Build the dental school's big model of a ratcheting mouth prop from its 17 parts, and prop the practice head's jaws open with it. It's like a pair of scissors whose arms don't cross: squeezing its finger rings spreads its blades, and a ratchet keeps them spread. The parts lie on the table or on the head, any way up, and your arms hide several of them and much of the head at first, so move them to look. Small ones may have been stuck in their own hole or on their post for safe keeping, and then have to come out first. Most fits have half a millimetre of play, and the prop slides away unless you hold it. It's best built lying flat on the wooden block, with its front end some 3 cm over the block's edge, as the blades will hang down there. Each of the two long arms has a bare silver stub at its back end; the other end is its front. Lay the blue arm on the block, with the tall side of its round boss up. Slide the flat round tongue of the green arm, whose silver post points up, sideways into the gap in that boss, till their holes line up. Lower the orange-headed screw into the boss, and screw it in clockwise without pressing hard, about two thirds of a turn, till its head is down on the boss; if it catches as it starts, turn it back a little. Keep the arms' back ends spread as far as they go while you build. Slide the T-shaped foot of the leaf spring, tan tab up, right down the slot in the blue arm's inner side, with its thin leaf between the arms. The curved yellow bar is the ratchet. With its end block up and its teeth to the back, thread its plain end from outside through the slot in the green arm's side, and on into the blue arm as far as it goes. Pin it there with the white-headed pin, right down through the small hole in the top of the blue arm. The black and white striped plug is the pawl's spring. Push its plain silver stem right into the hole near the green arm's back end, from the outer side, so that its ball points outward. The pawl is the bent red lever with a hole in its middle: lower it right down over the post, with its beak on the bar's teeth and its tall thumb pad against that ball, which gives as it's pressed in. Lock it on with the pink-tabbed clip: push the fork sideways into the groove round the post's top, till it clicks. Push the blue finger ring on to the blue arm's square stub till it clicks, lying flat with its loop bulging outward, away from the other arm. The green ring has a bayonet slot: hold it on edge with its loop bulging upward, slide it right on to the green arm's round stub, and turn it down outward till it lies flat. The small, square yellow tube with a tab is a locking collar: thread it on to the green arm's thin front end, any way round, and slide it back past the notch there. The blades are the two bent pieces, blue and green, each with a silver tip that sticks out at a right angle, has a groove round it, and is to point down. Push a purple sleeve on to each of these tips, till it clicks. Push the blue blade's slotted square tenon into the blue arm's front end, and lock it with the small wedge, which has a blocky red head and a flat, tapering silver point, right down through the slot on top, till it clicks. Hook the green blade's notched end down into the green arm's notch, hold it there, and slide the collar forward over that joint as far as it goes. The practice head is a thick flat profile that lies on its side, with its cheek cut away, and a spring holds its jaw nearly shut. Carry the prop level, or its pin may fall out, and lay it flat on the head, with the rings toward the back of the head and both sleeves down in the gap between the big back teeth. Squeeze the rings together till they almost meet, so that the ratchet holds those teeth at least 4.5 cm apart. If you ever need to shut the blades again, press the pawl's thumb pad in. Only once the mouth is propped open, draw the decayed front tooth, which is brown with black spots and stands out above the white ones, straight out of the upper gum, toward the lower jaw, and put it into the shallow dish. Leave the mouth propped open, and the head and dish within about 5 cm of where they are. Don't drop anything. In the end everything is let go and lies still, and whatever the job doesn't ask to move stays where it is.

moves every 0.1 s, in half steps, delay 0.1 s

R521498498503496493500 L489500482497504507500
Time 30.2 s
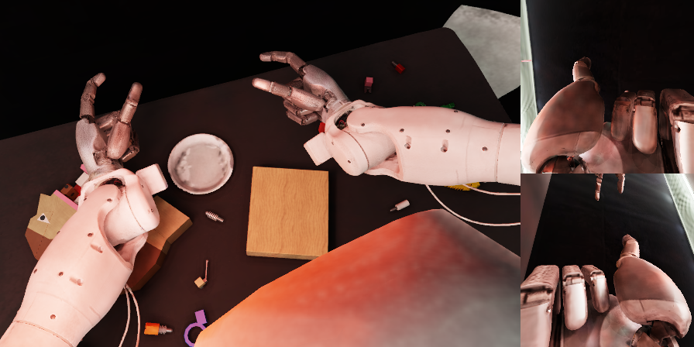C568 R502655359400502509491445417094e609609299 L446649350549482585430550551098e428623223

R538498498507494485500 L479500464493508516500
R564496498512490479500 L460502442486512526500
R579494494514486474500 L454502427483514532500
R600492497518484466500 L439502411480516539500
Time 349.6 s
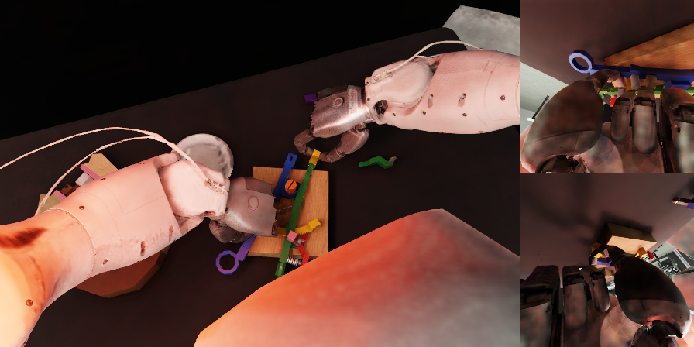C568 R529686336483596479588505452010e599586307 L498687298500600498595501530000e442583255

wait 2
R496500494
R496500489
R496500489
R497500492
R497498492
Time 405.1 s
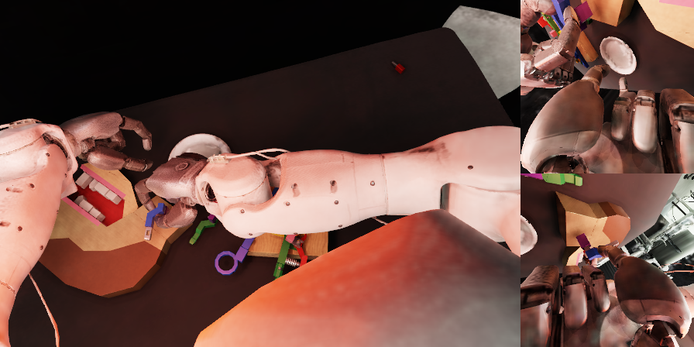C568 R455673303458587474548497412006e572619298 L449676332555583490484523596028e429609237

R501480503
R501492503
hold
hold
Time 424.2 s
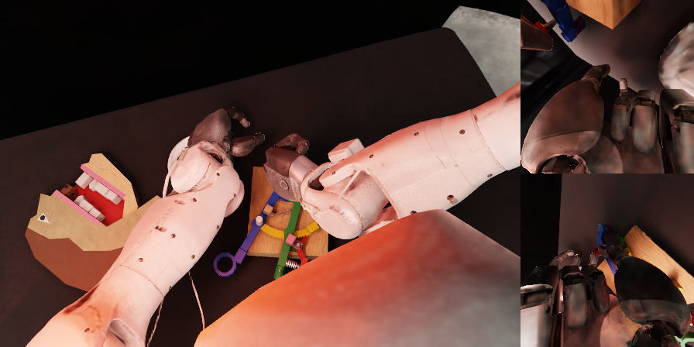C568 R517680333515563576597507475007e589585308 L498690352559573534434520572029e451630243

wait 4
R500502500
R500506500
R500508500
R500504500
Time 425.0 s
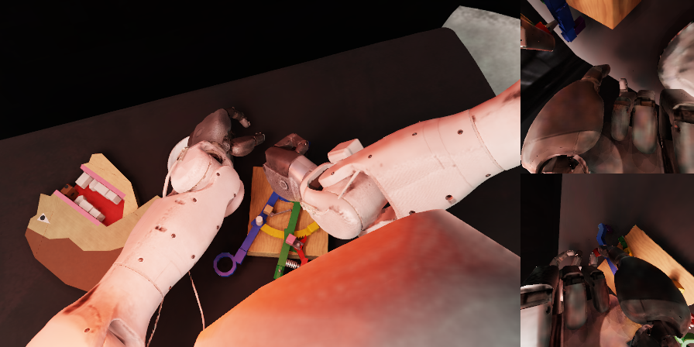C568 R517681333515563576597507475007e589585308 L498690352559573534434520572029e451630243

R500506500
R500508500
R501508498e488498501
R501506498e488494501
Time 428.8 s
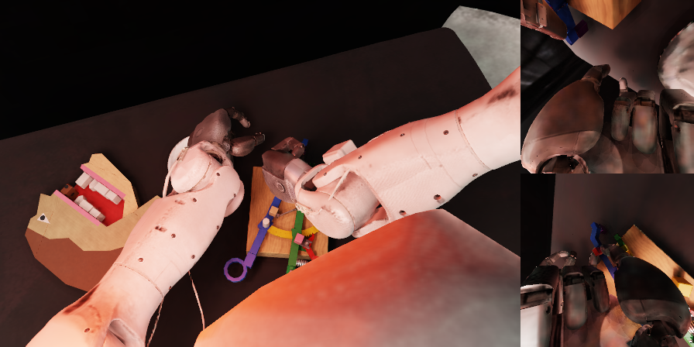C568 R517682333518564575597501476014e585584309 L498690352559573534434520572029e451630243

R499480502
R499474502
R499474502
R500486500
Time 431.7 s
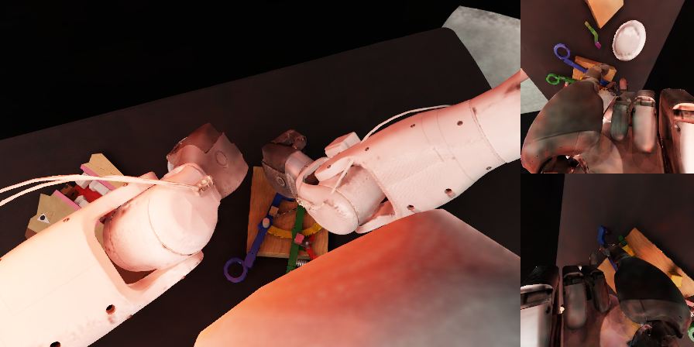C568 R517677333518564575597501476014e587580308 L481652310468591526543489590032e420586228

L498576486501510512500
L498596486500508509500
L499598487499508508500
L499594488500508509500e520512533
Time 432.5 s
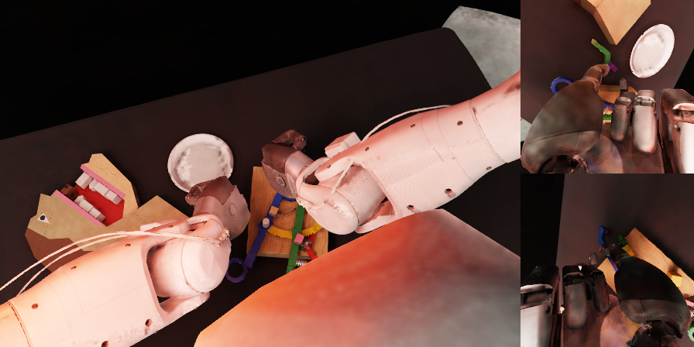C568 R517677333518564575597501476014e587580308 L480683306461587530553494585032e424592235

hold
hold
L498512504
L498522505
L498526505
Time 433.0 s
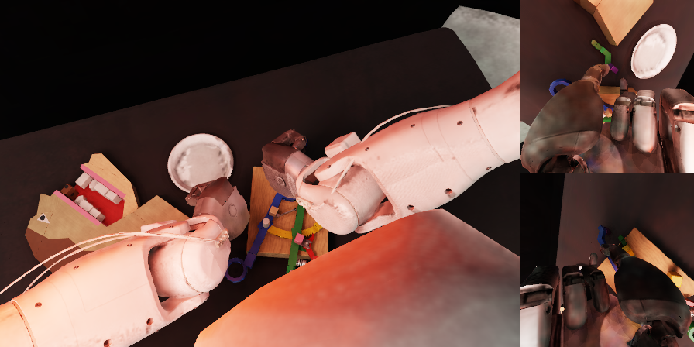C568 R517677333518564575597501476014e587580308 L479685306461587531553494585032e425593236

L498518504e513492519
L499516502e512488521
L498516505
L497518503500498500500
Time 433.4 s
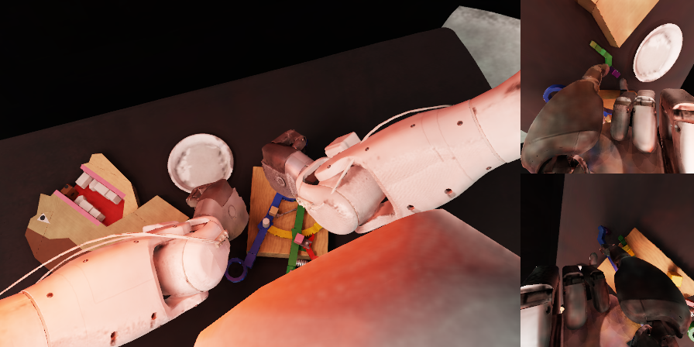C568 R517677333518564575597501476014e587580308 L479689307461587531553494585032e426593239

L497514501
L500508500500500500466
L500502500500500500466e505492509
L500500500500500500490e505490509
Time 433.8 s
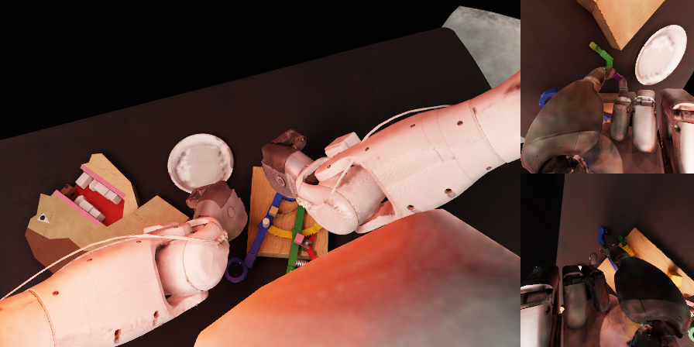C568 R517677333518564575597501476014e587580308 L478691307461587530552494585013e427594240

L501500503502500501490
L502500501500500500490
L500488500
L498476499
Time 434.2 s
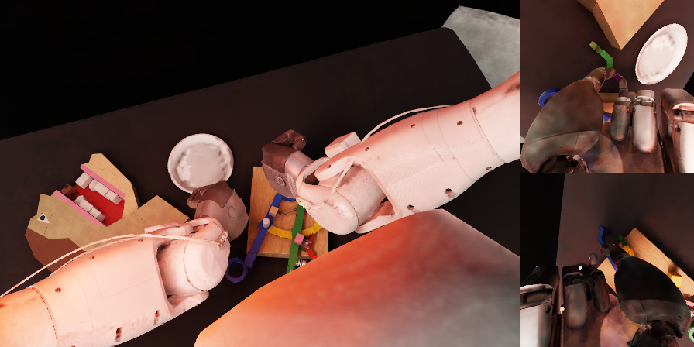C568 R517677333518564575597501476014e587580308 L479689307461587530552494585013e427592240

L500484500
L499484502
L500476500
L499472502
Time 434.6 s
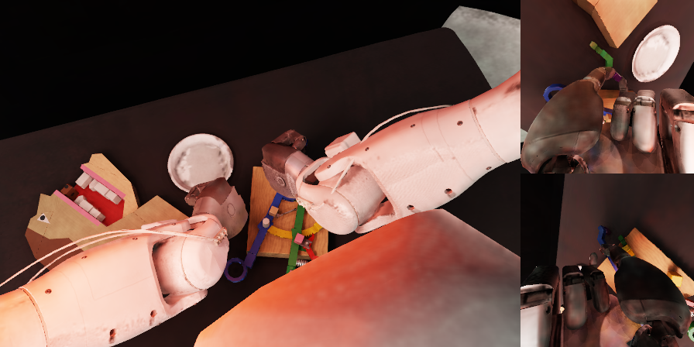C568 R517677333518564575597501476014e587580308 L479685307461587530552494585013e427590239

L499484502e501480503
L500496500e504486506
hold
hold
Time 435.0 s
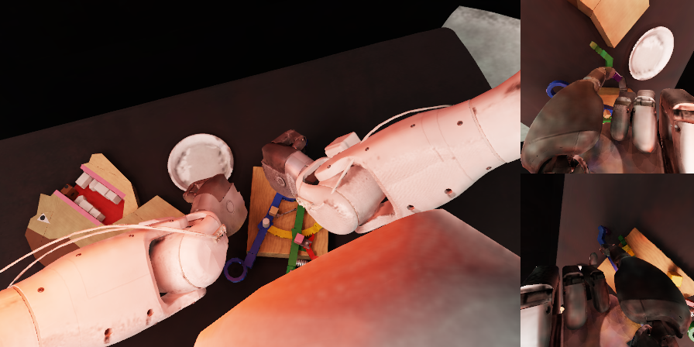C568 R517677333518564575597501476014e588580308 L478683307461587530552494585013e426587239

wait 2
R501482494492502507507 L503478499498498495490
R499464488485502513507 L503456497495496491490
R499458482477504521500 L503442499492492488490
R501458474471506524500 L503438497491490485490
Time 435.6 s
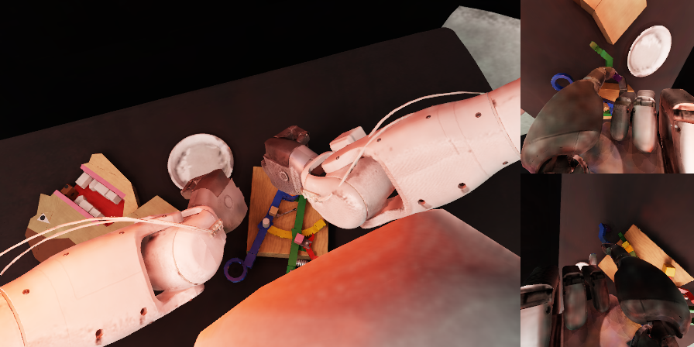C568 R517670330511575565596510473020e596577307 L480674307467591525548494587013e424584236

R502462470467506529500 L503454497489490482490
R500466467463506534500 L506472496485488480490
R500468465460508535500 L510482493480484471490
R500466465459508536500 L510488492476480465490
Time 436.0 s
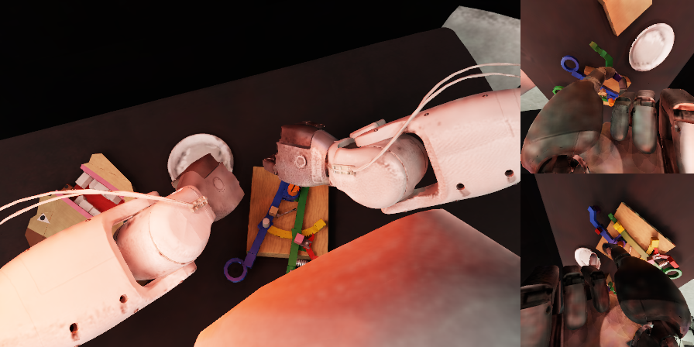C568 R516663322493591541590524463020e610576303 L482668305483598509537498593013e422582232

R500466465459506536500 L513490491475478462490
R500468465460506535500 L515490491474478460490
R500468465460508535500e555526470 L515488491473478457490
R501468463460508535500e552528469 L515488491473478459490
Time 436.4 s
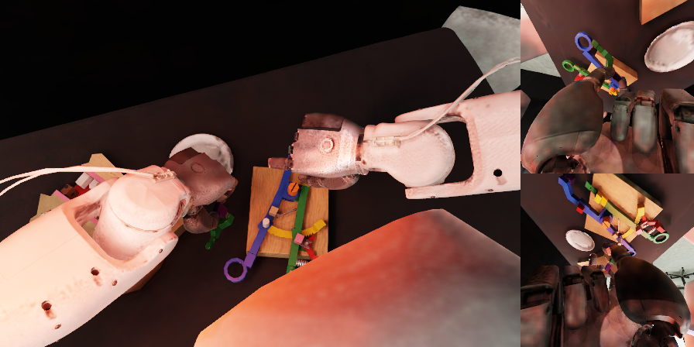C568 R516656315472594517581533452020e621578298 L485666303511599491524506597013e420585229

R501470463460508535500 L513490491473478459490
R499468462461506537500 L514490489473478459490
R499468462461506537500 L514490489473476459490
R500468465460508535500 L514490489472476461490
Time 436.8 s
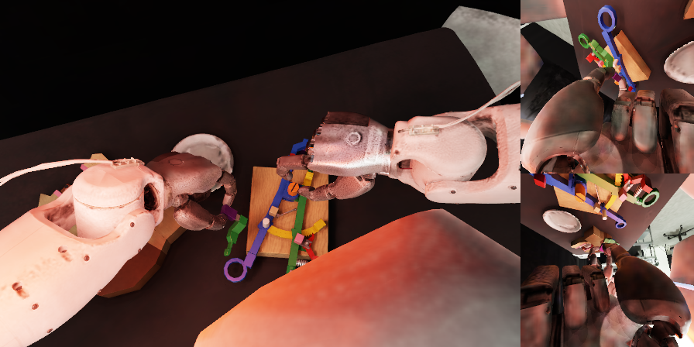C568 R516649307447584492569537437020e629583292 L488663301543587476511521597013e419590226

R501468463460506535500 L514490489472478461490
R499468462460506535500 L516490490473478459490
R499472462460506535500 L514490489473478459490
R499476462460506535500 L514490489473478459490
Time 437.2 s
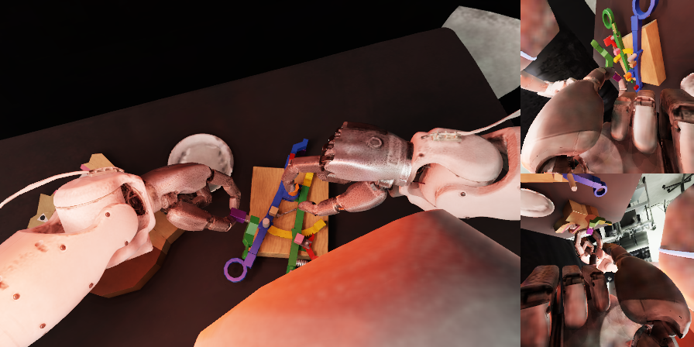C568 R515642299427562472556532423020e632587289 L492661299572563470504539592013e418595223

R500492467464506532500 L514490489473478459490
R501508470469506530500 L515490487473478459490
R500516476477504522500 L515490487473478459490
R498518481483502514500e496540494 L516490490473478459490
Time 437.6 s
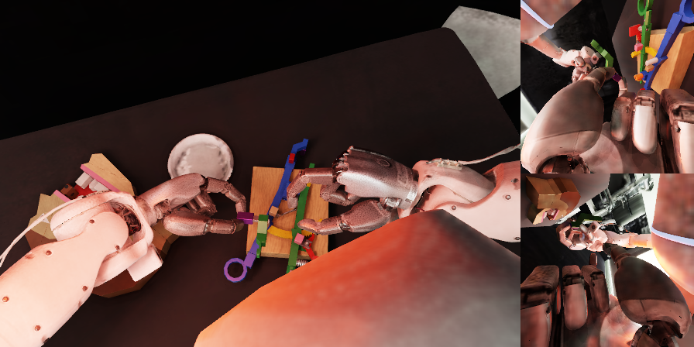C568 R515642293414537464546524415020e632593289 L495658297592531474504556583013e417600219

R498510490490502507500e504530491 L516490490473478459490
R502506496 L515490487473478459490
L514490489473476459490
L516490490473476459490
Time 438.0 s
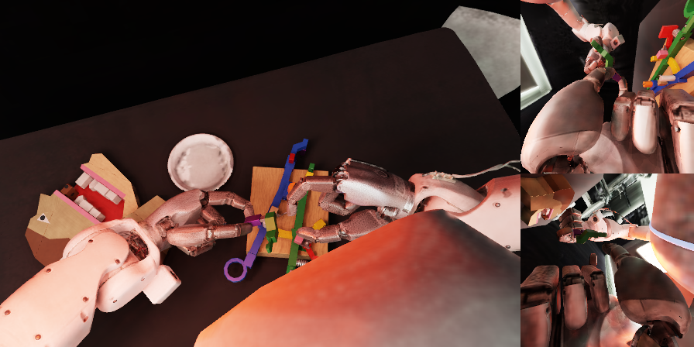C568 R515644292413533463545521413020e632597288 L499656294599496488511570570013e417605216

L514494489474480464490
L511500490477482468490
Re507512490 L510502493483486475490
Re508514488 L509506495489490482490
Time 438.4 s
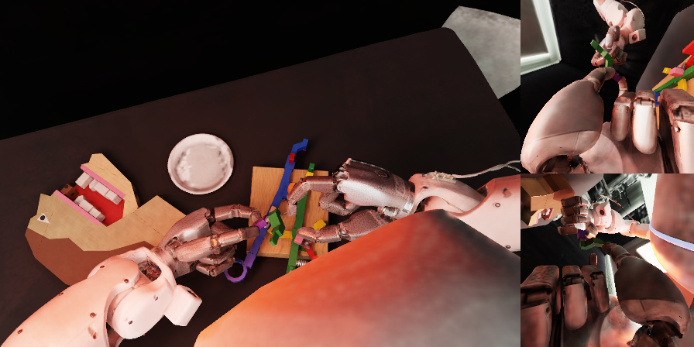C568 R515644292413533463545522413020e632597288 L501655292595471506521578559013e418609213

L503504497495494491490
hold
hold
hold
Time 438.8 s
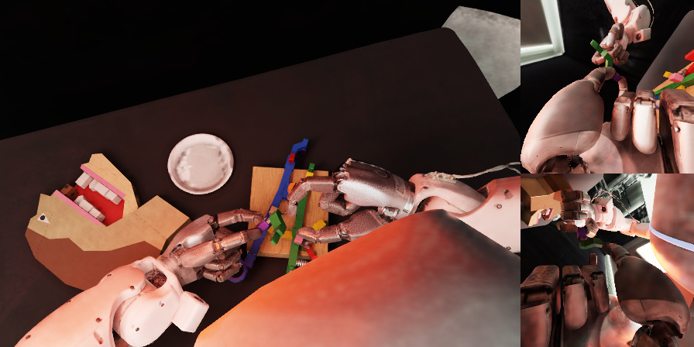C568 R515644292413533463545522413020e633598287 L502655292595469507521578559013e418610212

hold
hold
hold
hold
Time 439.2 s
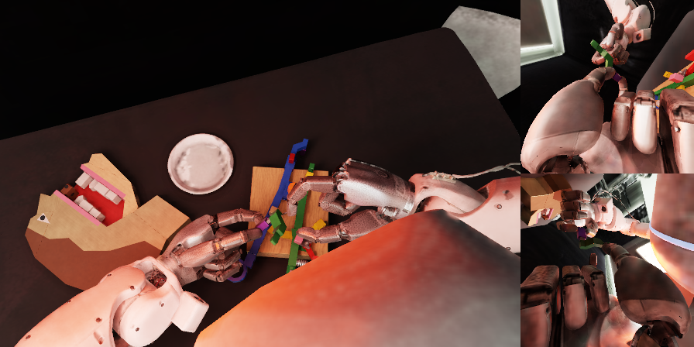C568 R515644292413533463545522413020e632599287 L502655292595468507521578559013e418610212

R495502498502500501500
R492504494504498502500
R490504493
R490504493504500502500
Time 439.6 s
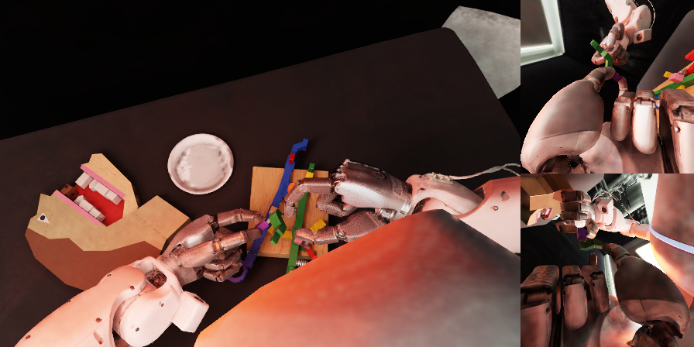C568 R514644291413533463546523414020e632600287 L502655292595468507521578559013e418610212

R491504496
R493502497503498503500e501518494
R494502495e501520492
R494504493
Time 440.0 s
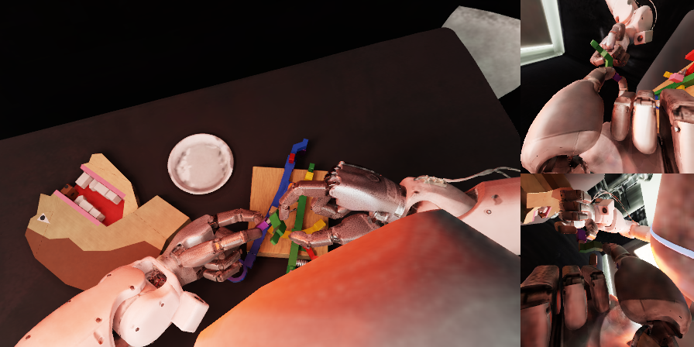C568 R512645290413532463546526415020e631602287 L502655292595468507521578559013e418610212

R495502498
R496502498502500501500
R495502498
R493502497
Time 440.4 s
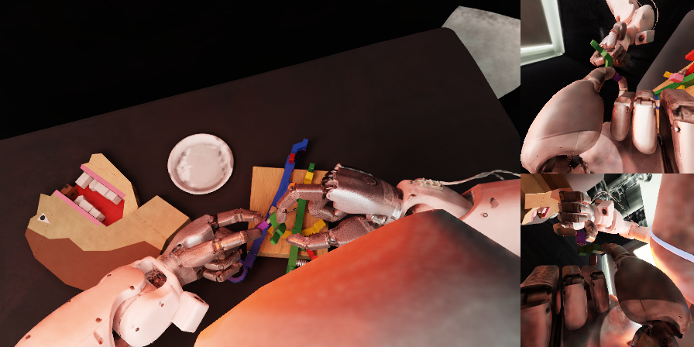C568 R511646289413533463546527415020e630604287 L502655292595468507521578559013e418610212

R493502497e501516492
R495502498e502516490
R495504498
R493502497
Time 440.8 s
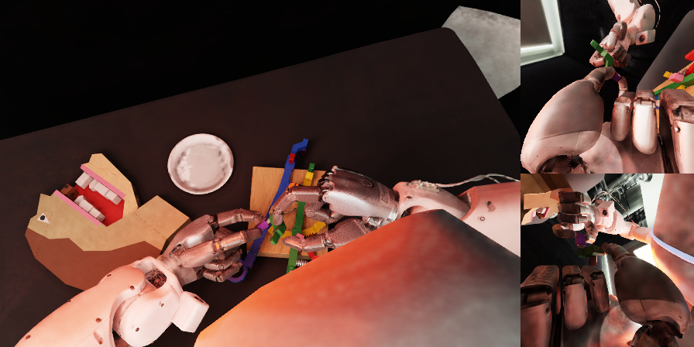C568 R510646289413533463546527415020e630606287 L502655292595468508521578559013e418610212

R493502497
R496500498500500500478
R500500500500500500478
R500500500500500500494
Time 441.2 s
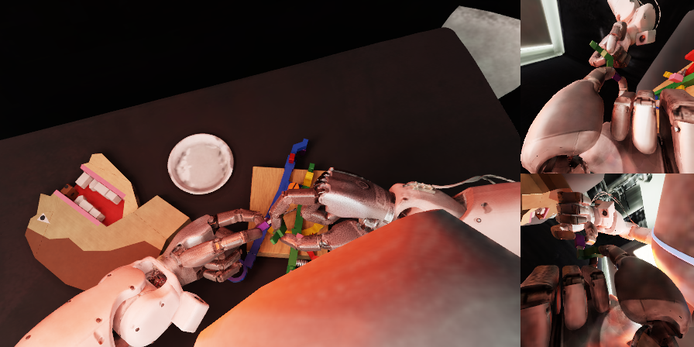C568 R509646288413533463546527415009e629606287 L502655292595469508521578559013e418610212

R500500500500500500494
R502500501500500500494
R500500500
R499500502
hold
Re503506493
Re503506493
L500500500500502500518
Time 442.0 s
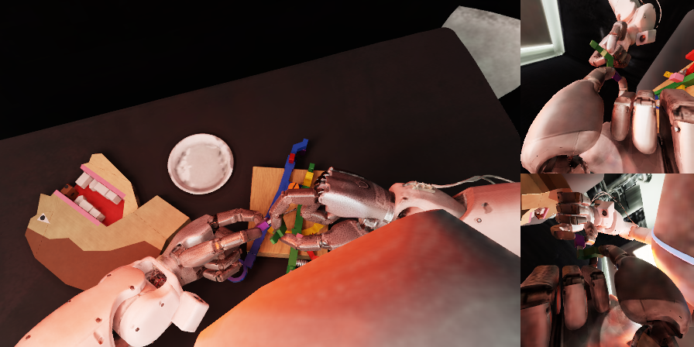C568 R509646288413532463546527415009e630607286 L502655292595468508521578559013e418610212

L500500500500502500518
L502500501500500500513
hold
hold
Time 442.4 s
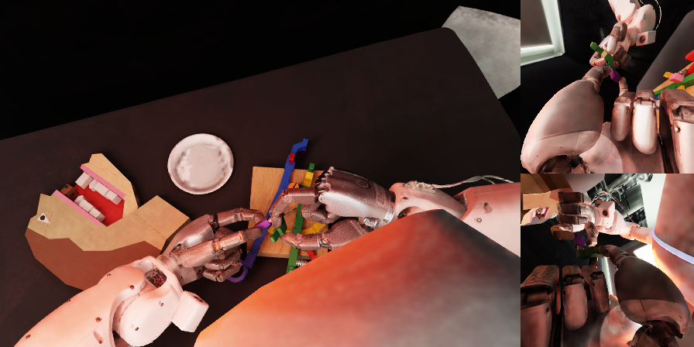C568 R509646289413533463546527415009e630607286 L502655292595468507522578559025e418610212

hold
hold
L494502499
L487504499
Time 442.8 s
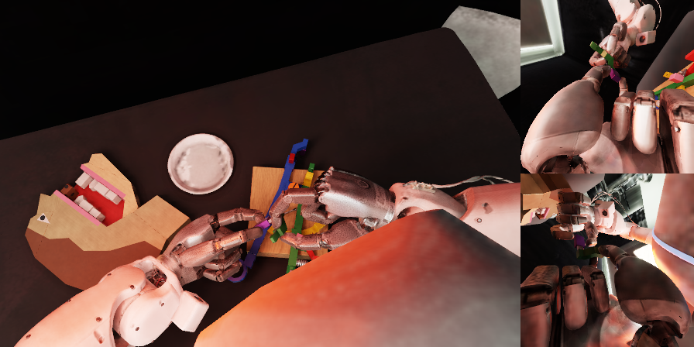C568 R509646289413533463546527415009e630607286 L501655292595468507522578559026e418610212

L485504500
L487504499
L487504499
L489502500
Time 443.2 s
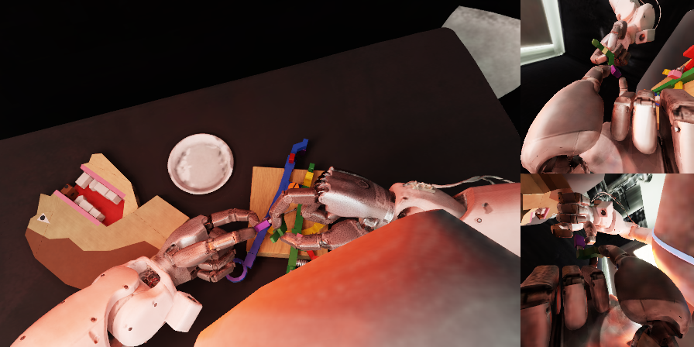C568 R509646288413533463546527415009e630607286 L498656292595468507522578559026e418610211

L494502499
L495502498
L494502499
L492502499
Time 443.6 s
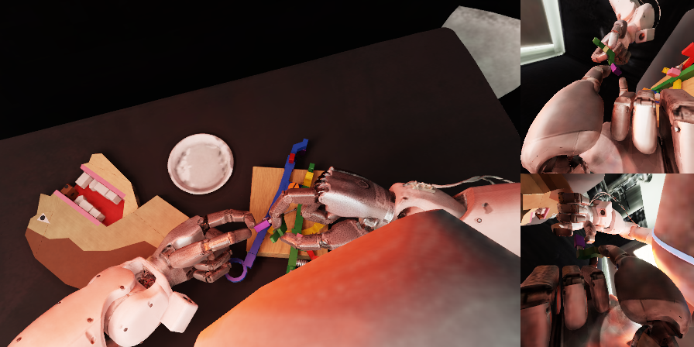C568 R509646288413533463546527415009e630607286 L497657292595468507522578559026e418610211

L492502499
L492502499
L494502499
L492504499
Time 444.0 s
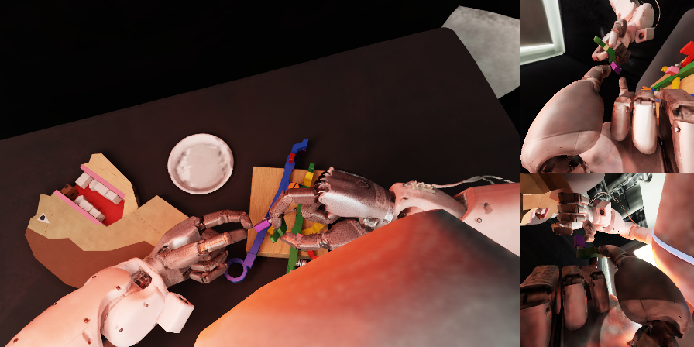C568 R509646288413533463546527415009e630607286 L495657292595468507522578559026e417610211

L492504499
L492502499
L494502499
L494502499
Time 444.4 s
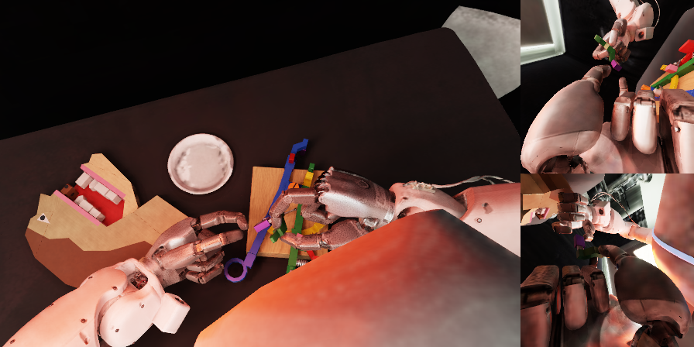C568 R509646288413533463546527415009e630607286 L494658292595468507522578559026e417610210

L496502500
hold
hold
hold
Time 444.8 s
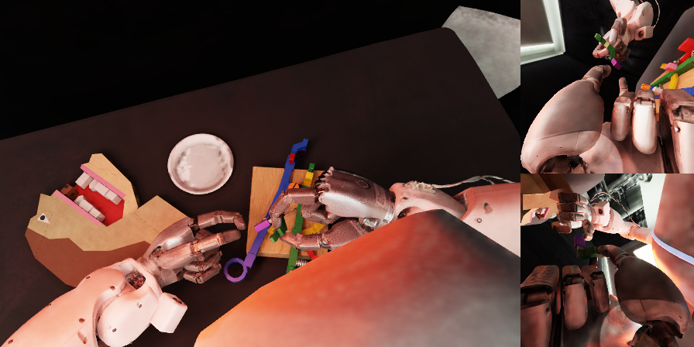C568 R509646288413533463546527415009e630606286 L493658292595468507521578559026e417609210

hold
R503480503503500497494 L492500499505504509540
R505460509504498495494 L483502499508506517540
R507440519505498494494 L471502502514508526534
R508424521506498492494 L462504502519512535517
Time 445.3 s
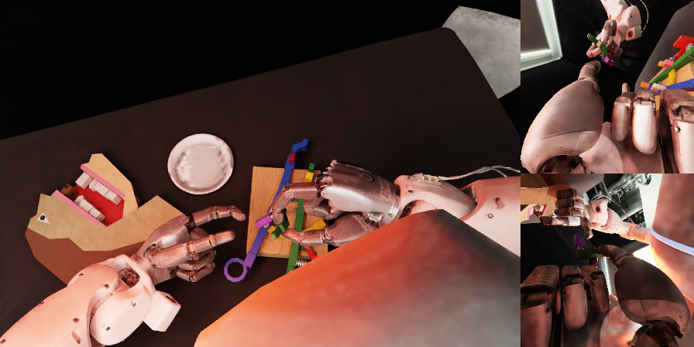C568 R510638290415536462548527417009e633601285 L490658292598480501515576563071e416607209

R510422526509496489494 L454504503520514542508
R513424530510494487494 L450504504523516546500
R518444543513492482494 L450504504525516546500
R522466554518490475494 L450504504525516546500
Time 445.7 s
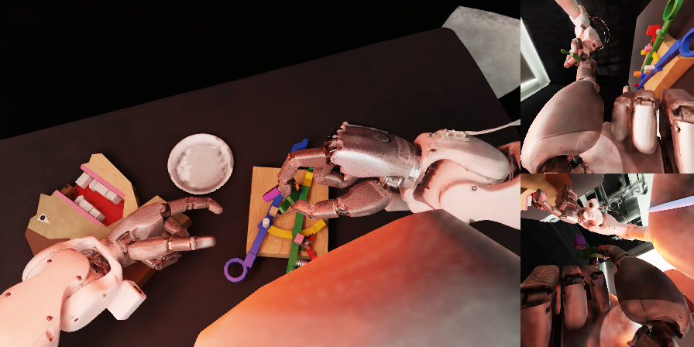C568 R513624296421548461556528422009e637593284 L480660292598514488499567575078e415601208

R527492563522488471494 L450502504525516546500
R529514568525486470494 L450502504525516546500
R530528575526484466494 L450504504525516546500
R532536580527482464494 L450504504524516548500
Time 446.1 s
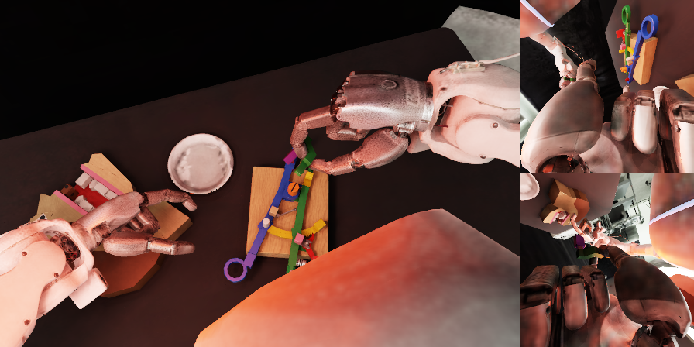C568 R520627313444575466572525435009e635589286 L468661292582555482488546588078e413596205

R528550570523484469494 L452504504523516546500
R522562558520486472494 L452502504525516546500
R520582553519488473494 L452502504525516546500
R519594550520488476494e466528526 L450502504525514546500
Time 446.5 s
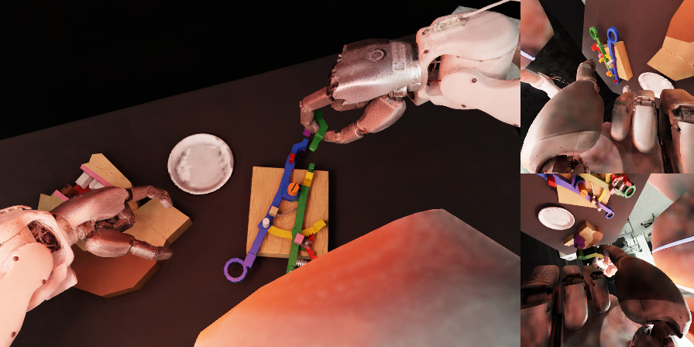C568 R525640325462589473582518445009e630590291 L459662293559580485487528595078e413592202

R515602540515490481494e466534522 L451504502525516546500
R513606530509492484494 L451504502526516545500
R509610524508494488494 L457502503522514539500
R506610520507496490494 L462500501517512534500
